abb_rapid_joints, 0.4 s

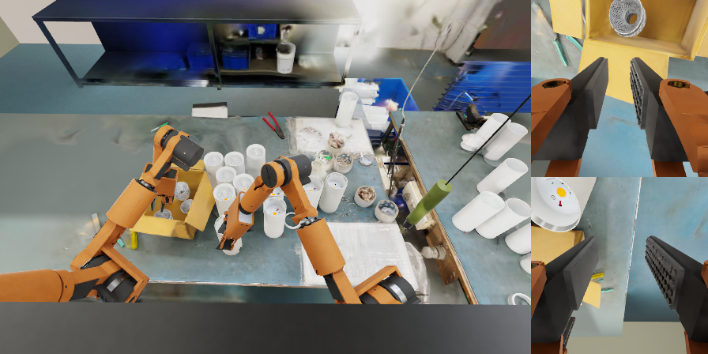R joints 130 -115 -108 -69 16 101 124, 360 127 268, 0 42 -91, -100 0 -1, 40. L joints -114 -97 123 -89 12 124 -27, 479 347 247, 0 36 -93, 0 -93 -36, 18. Torso joints 150. Base. Camera 58 1 943, 61 0 -79, 1 -100 0
T_ROB_R: MoveAbsJ [129.7,-114.8,-108.3,-69.0,15.8,101.0,124.0], vmax, fine, tool0;
T_ROB_R: g_MoveTo 40.3;
T_ROB_L: MoveAbsJ [-114.0,-97.3,123.4,-89.0,12.3,124.2,-26.7], vmax, fine, tool0;
T_ROB_L: g_MoveTo 18.4;
Set_torso [150.0];
Set_base [0.0,0.0,0.0];

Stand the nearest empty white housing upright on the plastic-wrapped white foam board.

T_ROB_R: g_MoveTo 42.4;
T_ROB_L: g_MoveTo 19.6;
Set_base [17.4,-10.3,0.0];
